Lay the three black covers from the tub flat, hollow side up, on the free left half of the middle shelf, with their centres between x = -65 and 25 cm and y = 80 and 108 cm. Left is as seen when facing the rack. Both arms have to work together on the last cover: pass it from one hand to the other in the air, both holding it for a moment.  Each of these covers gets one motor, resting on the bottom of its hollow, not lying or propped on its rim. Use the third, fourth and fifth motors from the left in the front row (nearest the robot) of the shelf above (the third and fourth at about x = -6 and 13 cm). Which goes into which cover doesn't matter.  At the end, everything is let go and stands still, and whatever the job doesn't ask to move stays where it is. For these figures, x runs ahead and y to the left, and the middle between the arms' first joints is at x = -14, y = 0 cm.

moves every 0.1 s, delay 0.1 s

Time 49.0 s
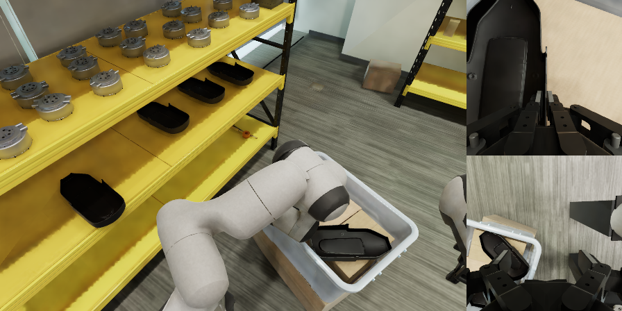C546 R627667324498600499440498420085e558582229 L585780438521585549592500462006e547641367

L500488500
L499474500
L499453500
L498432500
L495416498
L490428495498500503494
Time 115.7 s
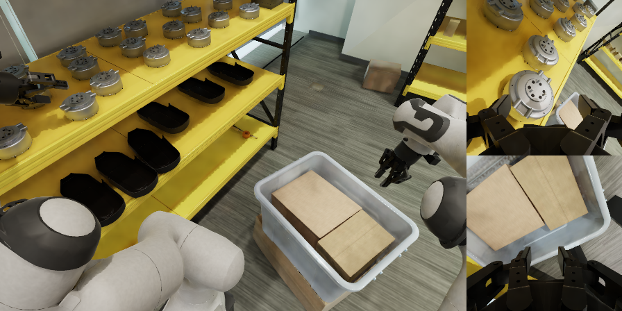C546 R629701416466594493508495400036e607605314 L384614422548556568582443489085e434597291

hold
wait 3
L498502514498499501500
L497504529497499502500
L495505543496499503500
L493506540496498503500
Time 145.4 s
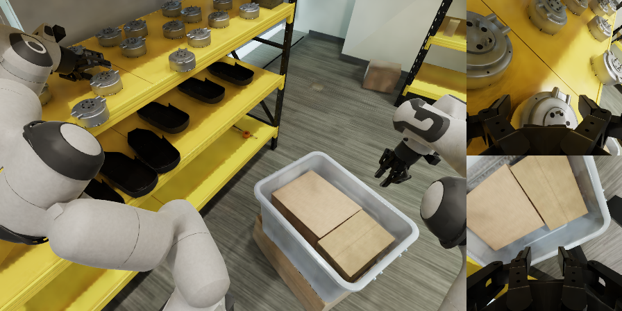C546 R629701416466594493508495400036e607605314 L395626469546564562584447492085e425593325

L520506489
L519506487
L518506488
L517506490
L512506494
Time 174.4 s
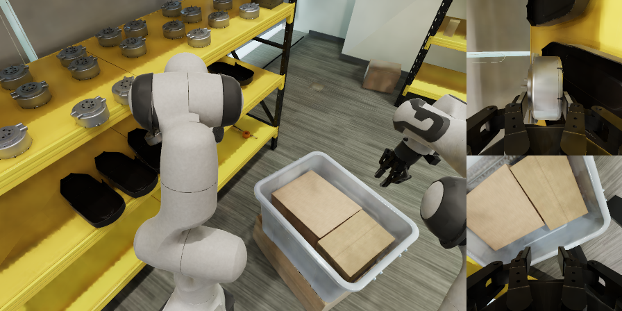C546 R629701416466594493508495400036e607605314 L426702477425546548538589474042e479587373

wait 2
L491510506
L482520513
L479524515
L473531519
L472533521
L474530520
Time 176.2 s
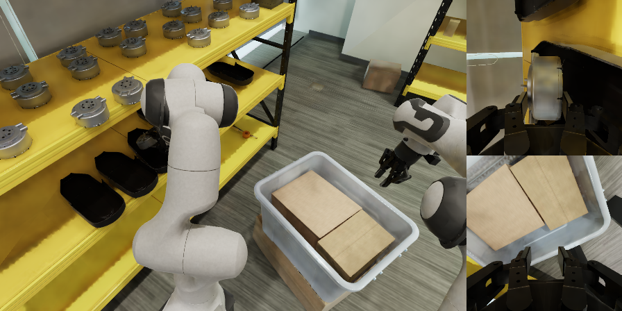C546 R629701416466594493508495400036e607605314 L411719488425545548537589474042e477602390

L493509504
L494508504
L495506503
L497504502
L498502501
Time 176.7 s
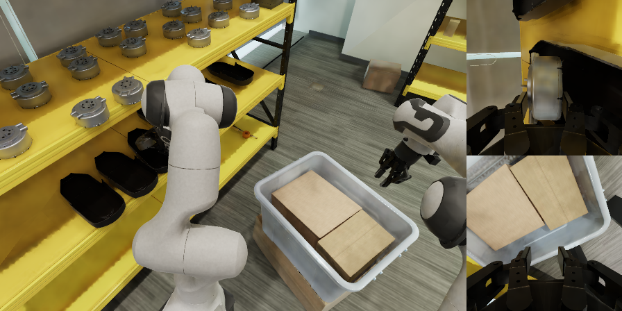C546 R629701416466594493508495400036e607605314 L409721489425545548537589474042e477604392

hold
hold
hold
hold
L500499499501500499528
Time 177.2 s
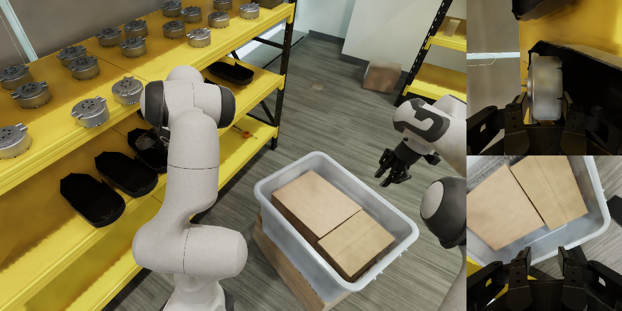C546 R629701416466594493508495400036e607605314 L409722489425546548538589474042e476604392

L501499499501500500528
L502498499501501500528
L502499499500500500520
L502500497499500500507
L502501496
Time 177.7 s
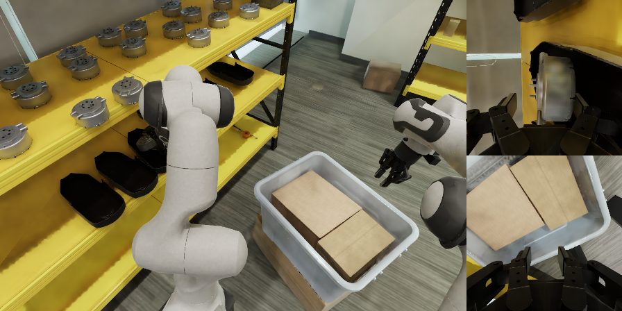C546 R629701416466594493508495400036e607605314 L408721490426546549538589475070e475604392

L502502496
L502502496
L502501496
L501501496
L501501496
L501500497
L505502495
L509504493
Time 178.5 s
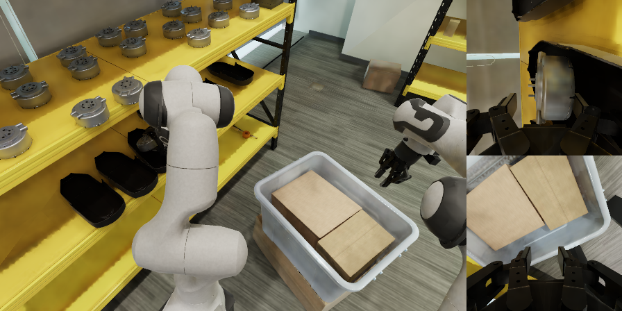C546 R629701416466594493508495400036e607605314 L409722489426546549538589474070e475604392

L516498489
L522492486
L527477482
L531465479
L534458475
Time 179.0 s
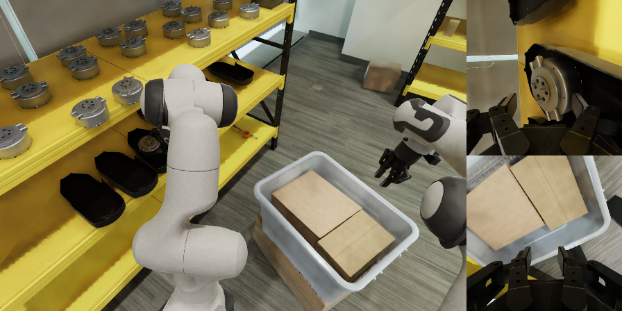C546 R629701416466594493508495400036e607605314 L416720486427547549538588473070e477600388

L535457472501497501500
L540456469502496503500
L544456467502496505500
L551456466503495507507
L554456466504495509507
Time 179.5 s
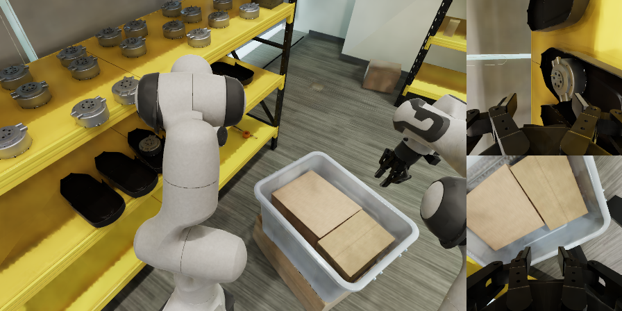C546 R629701416466594493508495400036e607605314 L430703478424542550536591477070e481588374

L555456467504495510509
L555456467504495510500
L549453466504494510507
L543450465504494510500
L530444462505494510505
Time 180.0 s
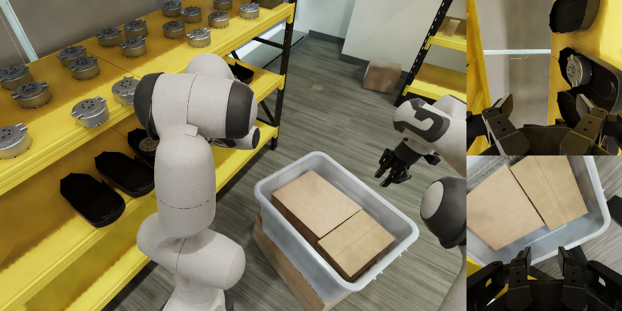C546 R629701416466594493508495400036e607605314 L452685467417528548524596485082e484580358

L520441459505494510500
L503439456505494509500
L492438455505494509500
L480439454504494508500
L474440454504494507500
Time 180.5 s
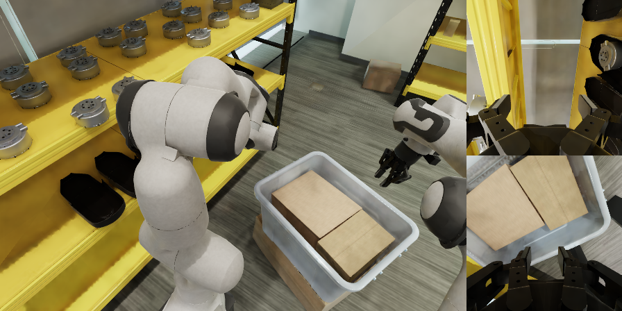C546 R629701416466594493508495400036e607605314 L457662453411511545509599494085e480576342

L471441456504495506500
L471440459504497507500
L468437472503499505500
L466433484502500504500
L474451493
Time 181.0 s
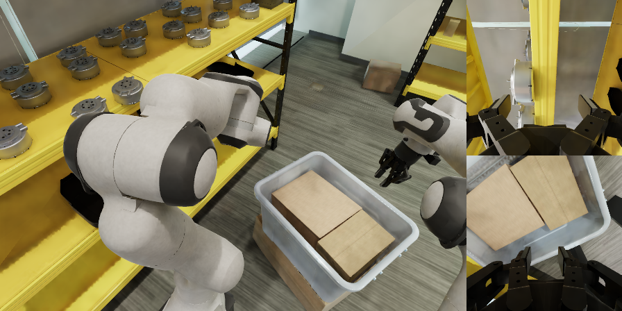C546 R629701416466594493508495400036e607605314 L446640439408501539501600499085e468575321

L484471498
L494491503
L499502507
L500505509
L501504510
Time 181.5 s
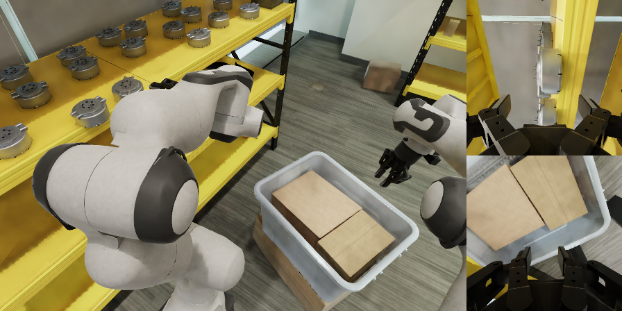C546 R629701416466594493508495400036e607605314 L441629436407500538500600500085e463578310

L500503509
L499502508
L499501506
L499500505
L500499504
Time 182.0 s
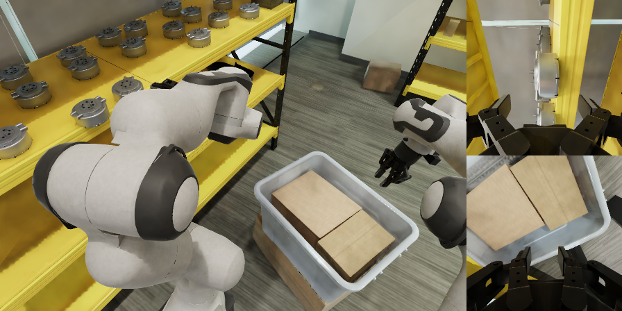C546 R629701416466594493508495400036e607605314 L441630437408500540499600499085e463577311

L500498503
L500499502
hold
hold
hold
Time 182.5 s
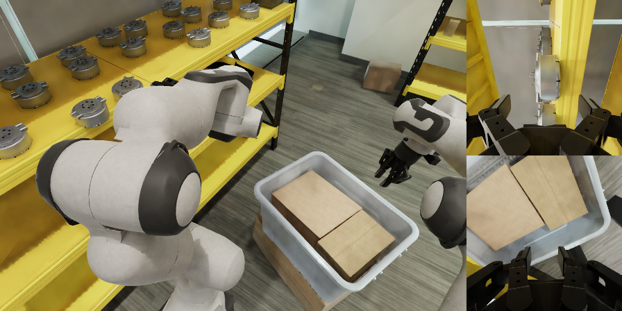C546 R629701416466594493508495400036e607605314 L441630439408500539499600499085e464577312

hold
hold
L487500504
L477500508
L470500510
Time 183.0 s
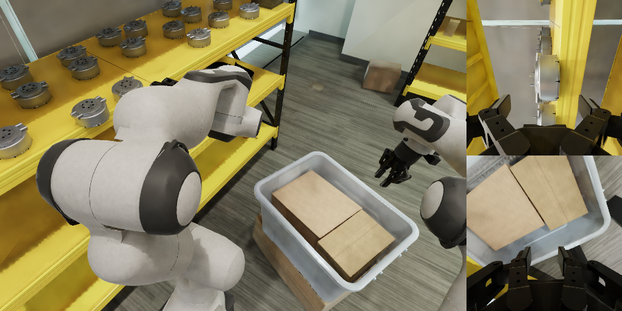C546 R629701416466594493508495400036e607605314 L440630439408500539500600500085e464577312

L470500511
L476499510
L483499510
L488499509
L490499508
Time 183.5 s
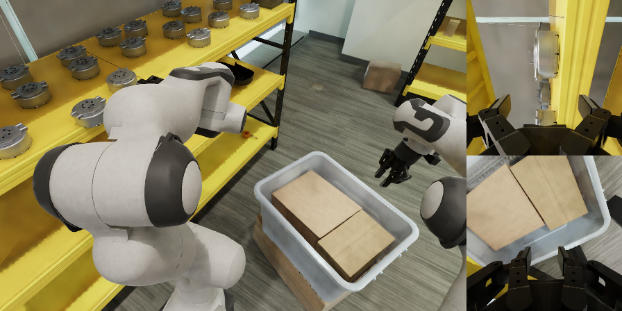C546 R629701416466594493508495400036e607605314 L430630442408501539500600500085e464577313

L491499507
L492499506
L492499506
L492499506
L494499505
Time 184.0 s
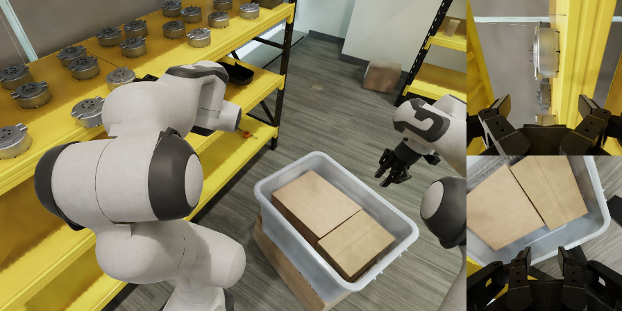C546 R629701416466594493508495400036e607605314 L426630444408500539500600499085e464577314

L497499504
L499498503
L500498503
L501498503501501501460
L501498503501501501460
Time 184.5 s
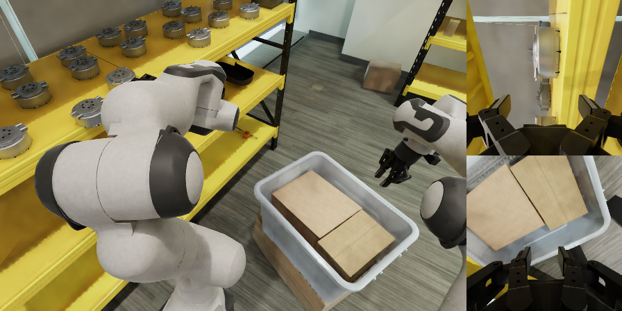C546 R629701416466594493508495400036e607605314 L425630444408500539500600500083e464577314

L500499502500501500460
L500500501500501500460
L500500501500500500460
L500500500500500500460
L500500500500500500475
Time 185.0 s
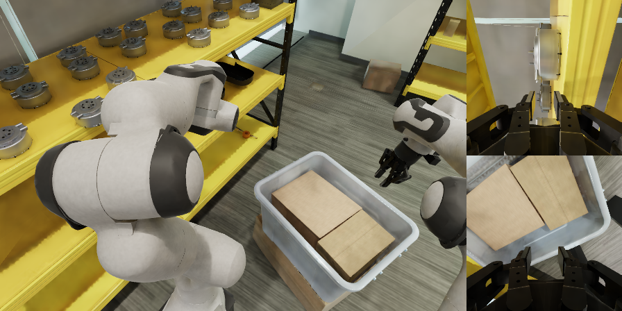C546 R629701416466594493508495400036e607605314 L425630445408500539500600500018e464577314

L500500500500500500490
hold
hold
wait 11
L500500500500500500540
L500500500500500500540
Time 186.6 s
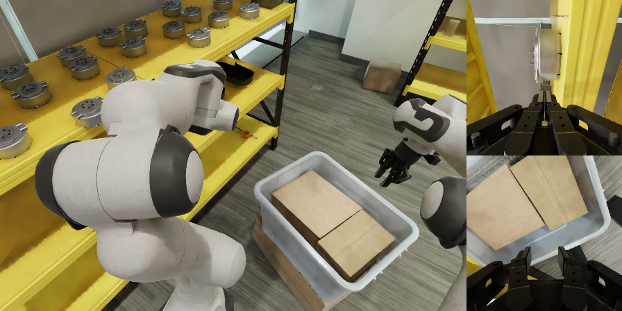C546 R629701416466594493508495400036e607605314 L425630445408500539500600500002e464577314

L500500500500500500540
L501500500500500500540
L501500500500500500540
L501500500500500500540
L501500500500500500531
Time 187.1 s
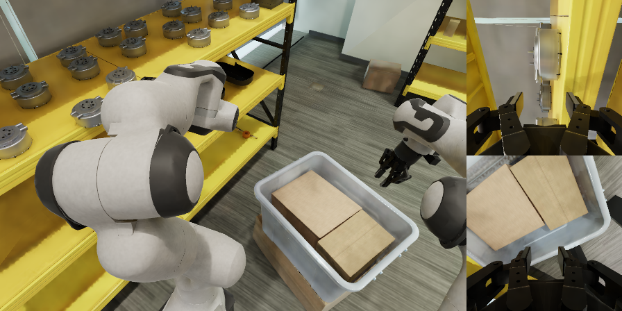C546 R629701416466594493508495400036e607605314 L425630445408500539500600500067e464577314

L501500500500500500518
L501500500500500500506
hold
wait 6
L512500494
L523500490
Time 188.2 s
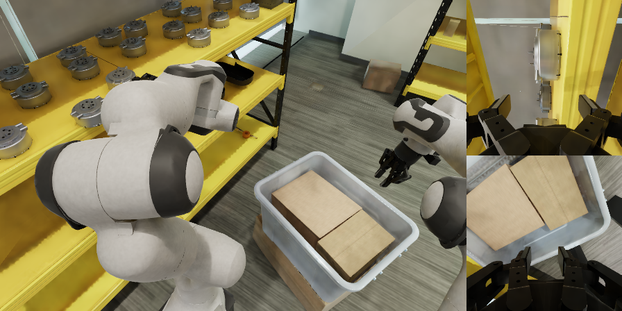C546 R629701416466594493508495400036e607605314 L425630445408500540500600500085e464577314

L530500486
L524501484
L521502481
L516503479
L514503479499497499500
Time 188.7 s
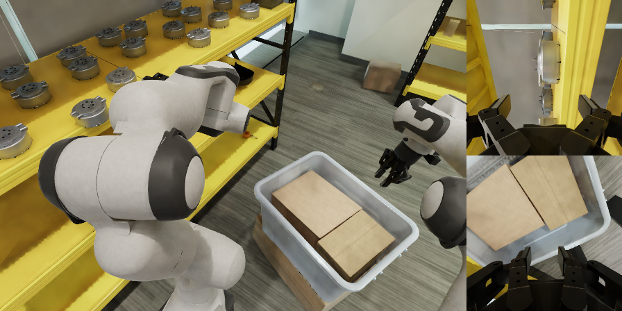C546 R629701416466594493508495400036e607605314 L434629445409499542499600500085e464576315

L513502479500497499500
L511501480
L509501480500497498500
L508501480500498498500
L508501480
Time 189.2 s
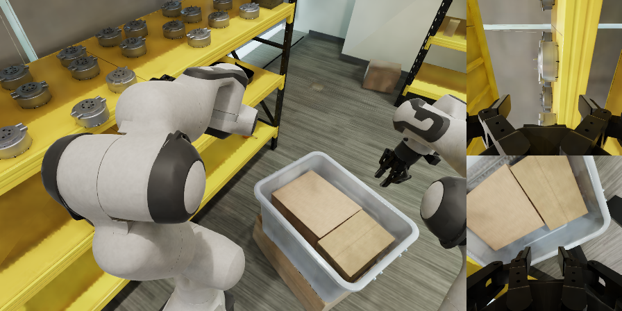C546 R629701416466594493508495400036e607605314 L439630443409498541498600500085e465576315

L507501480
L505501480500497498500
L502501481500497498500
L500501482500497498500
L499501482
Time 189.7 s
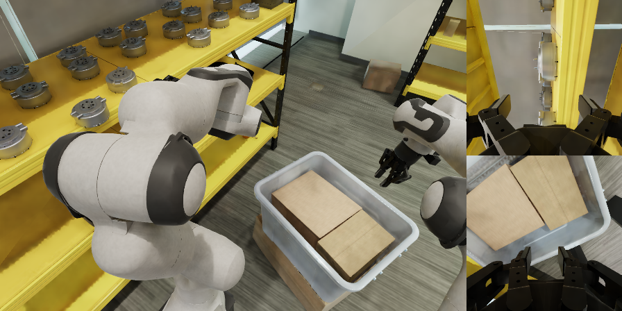C546 R629701416466594493508495400036e607605314 L441630442409498541498600500085e465576315

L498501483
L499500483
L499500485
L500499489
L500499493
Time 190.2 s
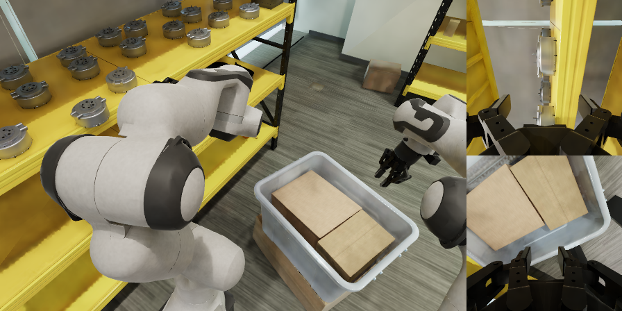C546 R629701416466594493508495400036e607605314 L441630439408500539500600501085e465577313

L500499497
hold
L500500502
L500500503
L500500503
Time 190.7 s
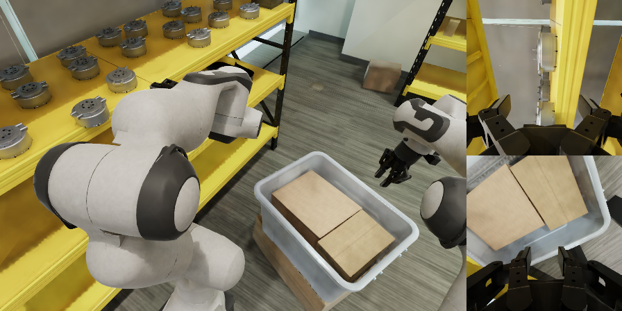C546 R629701416466594493508495400036e607605314 L441630437408500539501600501085e463577311

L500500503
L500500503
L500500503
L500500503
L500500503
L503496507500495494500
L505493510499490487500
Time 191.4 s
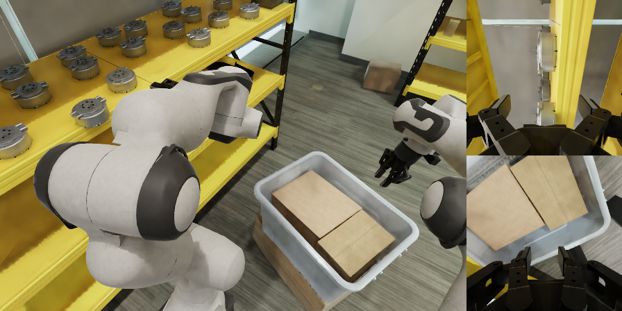C546 R629701416466594493508495400036e607605314 L441630437408501539501600500085e464577311

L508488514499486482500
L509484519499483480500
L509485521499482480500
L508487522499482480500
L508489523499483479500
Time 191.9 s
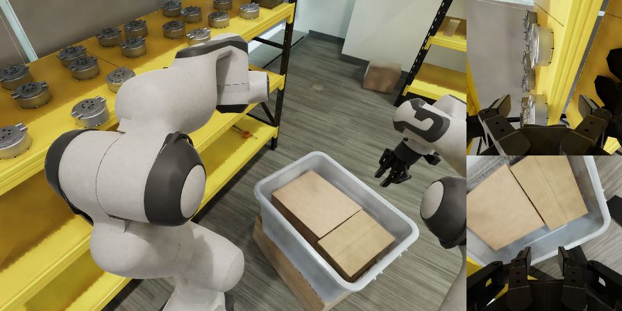C546 R629701416466594493508495400036e607605314 L444626439406524523525597501085e466576316

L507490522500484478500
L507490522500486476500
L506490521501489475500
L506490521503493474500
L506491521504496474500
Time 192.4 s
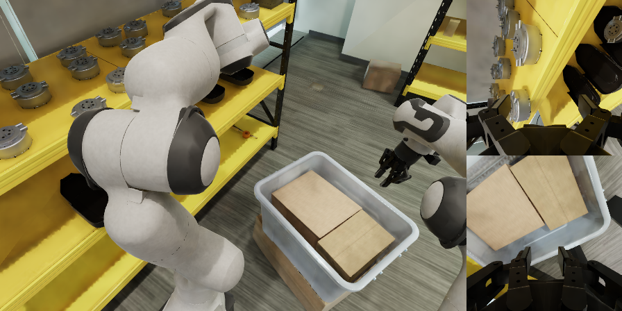C546 R629701416466594493508495400036e607605314 L449623445416553508554584506085e469575326

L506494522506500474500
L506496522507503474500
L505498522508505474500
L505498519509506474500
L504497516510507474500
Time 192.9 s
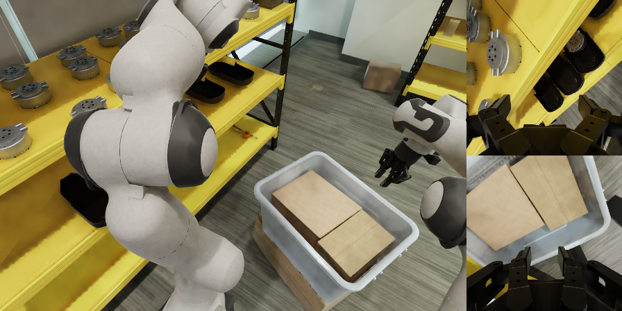C546 R629701416466594493508495400036e607605314 L453622452438578512579561509085e468575327

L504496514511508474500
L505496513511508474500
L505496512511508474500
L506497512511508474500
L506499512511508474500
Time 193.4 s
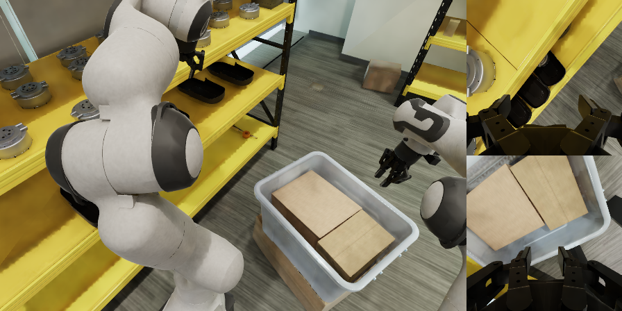C546 R629701416466594493508495400036e607605314 L456621458469592525595531505085e463576324

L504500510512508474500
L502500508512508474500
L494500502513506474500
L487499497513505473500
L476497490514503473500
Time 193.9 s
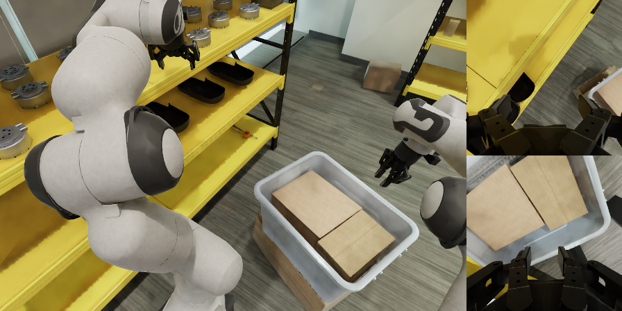C546 R629701416466594493508495400036e607605314 L457620463502593537600499498085e455578320

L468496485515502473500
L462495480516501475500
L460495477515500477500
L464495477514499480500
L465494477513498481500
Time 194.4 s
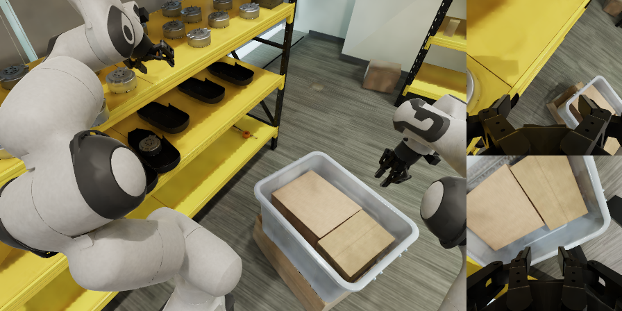C546 R629701416466594493508495400036e607605314 L443618459528582550596471495085e444584311

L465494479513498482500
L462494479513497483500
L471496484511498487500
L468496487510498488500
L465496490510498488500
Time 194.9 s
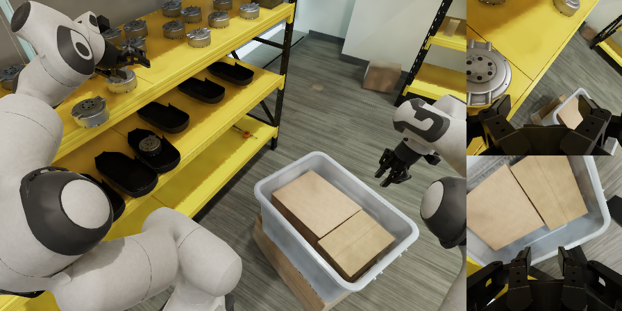C546 R629701416466594493508495400036e607605314 L429616452541569560589454492085e434592301

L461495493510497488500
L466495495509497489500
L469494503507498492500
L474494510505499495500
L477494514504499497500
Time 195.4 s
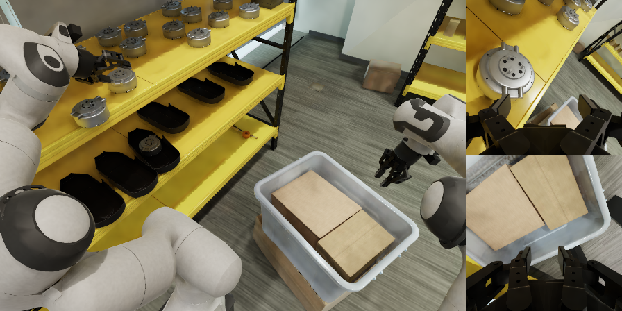C546 R629701416466594493508495400036e607605314 L417616450546559566583445491085e429597298

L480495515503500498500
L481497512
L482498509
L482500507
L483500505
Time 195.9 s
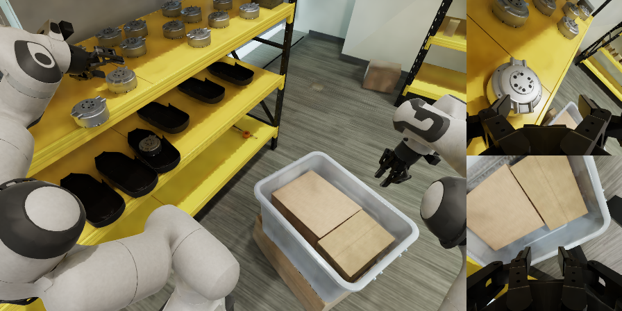C546 R629701416466594493508495400036e607605314 L412614455548556567582444489085e425599302

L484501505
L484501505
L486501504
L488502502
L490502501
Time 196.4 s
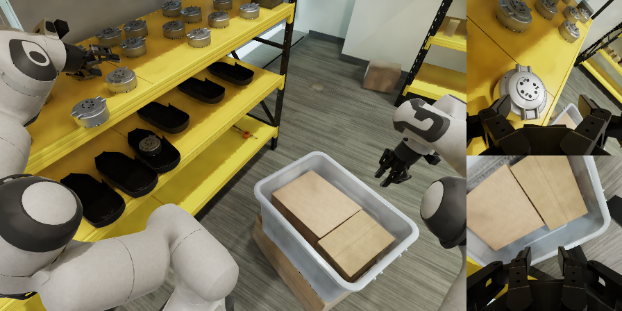C546 R629701416466594493508495400036e607605314 L409614456549555568582443488085e423599304

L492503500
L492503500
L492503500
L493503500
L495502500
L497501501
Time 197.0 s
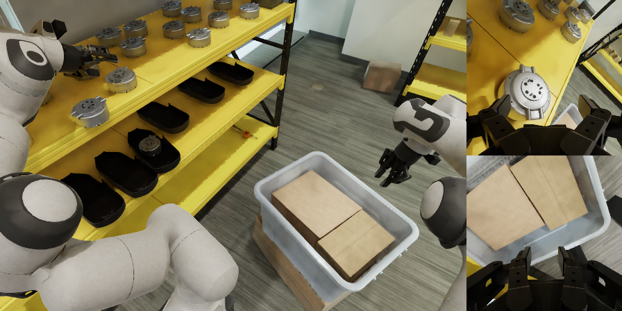C546 R629701416466594493508495400036e607605314 L407614456548556568582444489085e423599305

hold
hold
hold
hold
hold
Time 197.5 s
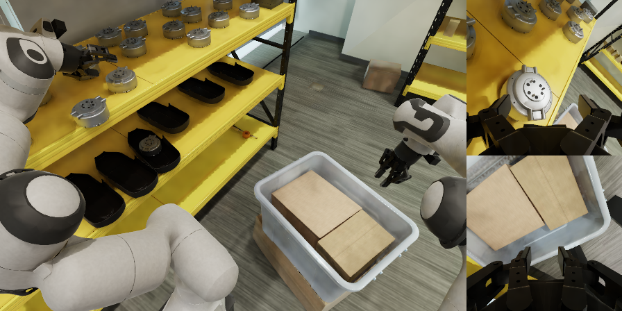C546 R629701416466594493508495400036e607605314 L407615457547557567582444489085e424598306

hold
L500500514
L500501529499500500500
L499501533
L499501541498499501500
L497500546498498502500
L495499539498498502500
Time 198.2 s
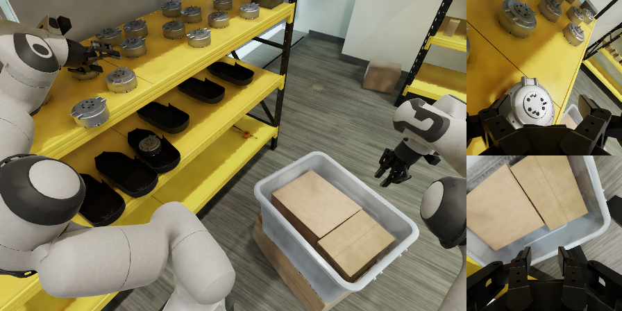C546 R629701416466594493508495400036e607605314 L407616466549557566582443488085e422597314

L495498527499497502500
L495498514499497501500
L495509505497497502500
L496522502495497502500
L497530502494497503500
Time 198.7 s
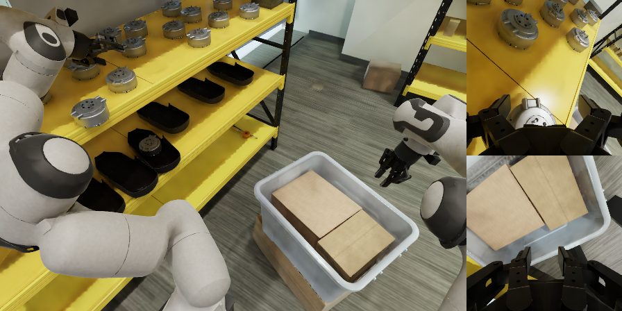C546 R629701416466594493508495400036e607605314 L407615474547559565583446489085e422596323

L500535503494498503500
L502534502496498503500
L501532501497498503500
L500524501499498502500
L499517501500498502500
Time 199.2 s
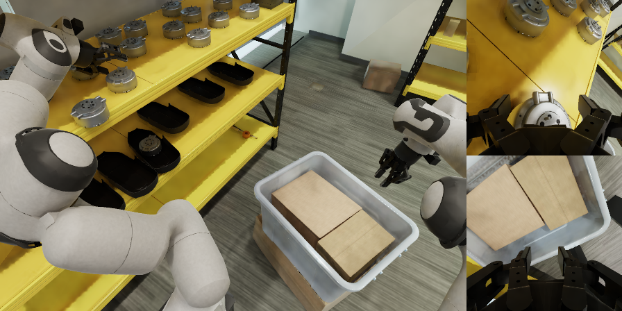C546 R629701416466594493508495400036e607605314 L407625474546563562584446493085e423595324

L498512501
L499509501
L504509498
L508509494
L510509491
